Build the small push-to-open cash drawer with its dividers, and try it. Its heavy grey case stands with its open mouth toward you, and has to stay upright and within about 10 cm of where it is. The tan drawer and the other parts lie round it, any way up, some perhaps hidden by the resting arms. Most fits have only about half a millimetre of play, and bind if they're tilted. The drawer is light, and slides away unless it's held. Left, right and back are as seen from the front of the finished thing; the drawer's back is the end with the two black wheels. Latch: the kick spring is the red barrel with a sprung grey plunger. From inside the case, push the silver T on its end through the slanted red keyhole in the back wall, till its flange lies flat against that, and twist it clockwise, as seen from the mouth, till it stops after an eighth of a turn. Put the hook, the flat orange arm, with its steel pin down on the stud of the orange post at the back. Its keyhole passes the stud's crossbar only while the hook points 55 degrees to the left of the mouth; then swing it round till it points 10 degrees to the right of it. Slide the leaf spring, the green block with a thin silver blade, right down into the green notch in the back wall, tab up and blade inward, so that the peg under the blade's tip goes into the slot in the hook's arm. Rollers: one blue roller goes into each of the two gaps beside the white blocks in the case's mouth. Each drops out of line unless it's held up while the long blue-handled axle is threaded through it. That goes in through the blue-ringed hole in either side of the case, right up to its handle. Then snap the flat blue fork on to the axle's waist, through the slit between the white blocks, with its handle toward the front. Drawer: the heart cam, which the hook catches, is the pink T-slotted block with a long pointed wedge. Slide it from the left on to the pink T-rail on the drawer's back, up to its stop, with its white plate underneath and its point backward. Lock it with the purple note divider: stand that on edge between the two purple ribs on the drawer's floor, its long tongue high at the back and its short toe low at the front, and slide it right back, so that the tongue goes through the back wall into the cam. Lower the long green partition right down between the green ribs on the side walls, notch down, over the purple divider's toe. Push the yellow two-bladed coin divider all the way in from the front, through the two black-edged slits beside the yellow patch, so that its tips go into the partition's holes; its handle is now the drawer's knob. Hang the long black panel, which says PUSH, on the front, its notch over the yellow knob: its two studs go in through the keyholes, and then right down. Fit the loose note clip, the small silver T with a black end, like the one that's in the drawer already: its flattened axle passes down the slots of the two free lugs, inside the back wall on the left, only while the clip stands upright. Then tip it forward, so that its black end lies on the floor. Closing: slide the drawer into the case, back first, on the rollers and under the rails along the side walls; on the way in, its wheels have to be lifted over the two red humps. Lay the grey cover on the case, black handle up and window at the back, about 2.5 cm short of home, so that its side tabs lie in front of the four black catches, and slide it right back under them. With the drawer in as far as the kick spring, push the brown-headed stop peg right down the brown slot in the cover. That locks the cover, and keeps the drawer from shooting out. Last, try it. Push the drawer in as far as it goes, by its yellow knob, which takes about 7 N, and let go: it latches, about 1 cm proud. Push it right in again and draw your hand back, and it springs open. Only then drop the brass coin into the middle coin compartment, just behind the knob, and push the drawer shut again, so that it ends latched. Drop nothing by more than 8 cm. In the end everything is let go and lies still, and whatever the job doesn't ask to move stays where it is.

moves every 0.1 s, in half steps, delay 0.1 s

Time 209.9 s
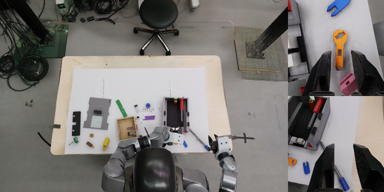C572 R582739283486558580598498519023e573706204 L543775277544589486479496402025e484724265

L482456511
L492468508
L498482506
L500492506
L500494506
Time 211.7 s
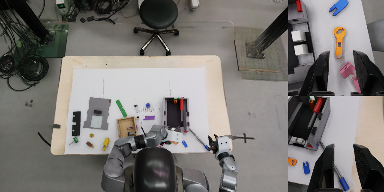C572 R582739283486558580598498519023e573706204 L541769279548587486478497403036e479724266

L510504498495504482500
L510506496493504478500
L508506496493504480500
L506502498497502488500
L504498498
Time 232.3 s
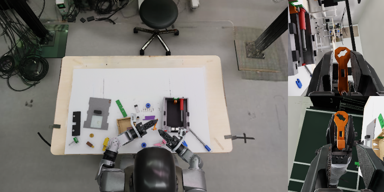C572 R520741289425489565498599514030e555728221 L520740301587497549504401487021e461731239

R472488507502496506500
R472488509502496506500
R472488509502494504500
R472488509502494506500
R474486505502496506500
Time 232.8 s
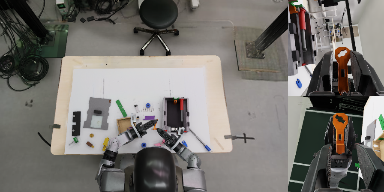C572 R518741291425489565498599514030e553729222 L520740301587497549504401487021e461731239

R478488501502496506500
R482488501504496504500
R484486499504494504500
R484486499504494506500
R484486499504494506500
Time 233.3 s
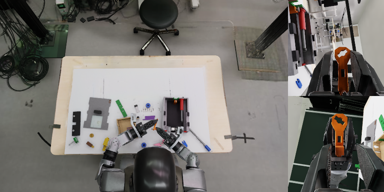C572 R517741292425489566498599513030e553729222 L520740301587497549504401487021e461731239

R484486499504494506500
R484488497502494504500
R484488499502494504500
R482486499502494504500
R482486499504494506500
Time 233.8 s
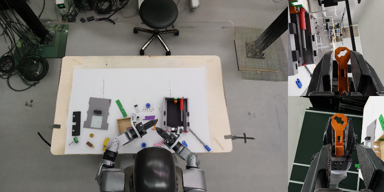C572 R517741292425490565498599513030e553729223 L520740301587497549504401487021e461731239

R484484499504494506500
R484484499504496506500
R484486499504496506500
R484486499504496506500
R484484497504496506500
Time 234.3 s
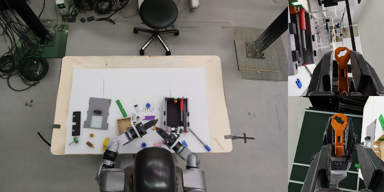C572 R517741292425489565498599514030e553729223 L520740301587497549504401487021e461731239

R482482497502496504500
R482482497502496504500
R482482499504496506500
R484484499504496508500
R484484499504496506500
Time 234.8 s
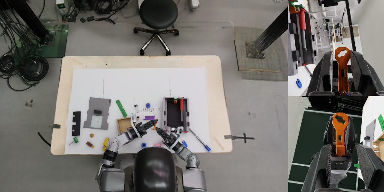C572 R517741292425490565499599513030e553729222 L520740301587497549504401487021e461731239

R484486499502494506500
R484486499502494506500
R484484497502494506500
R484484499504496508500
R484484499504496508500
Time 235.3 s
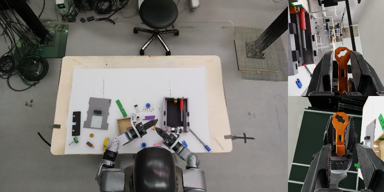C572 R517741292425491565499599513030e553729222 L520740301587497549504401487021e461731239

R486484499504496506500
R484486499502496506500
R484486499502496506500
R484486499504496506500
R484484499504496506500
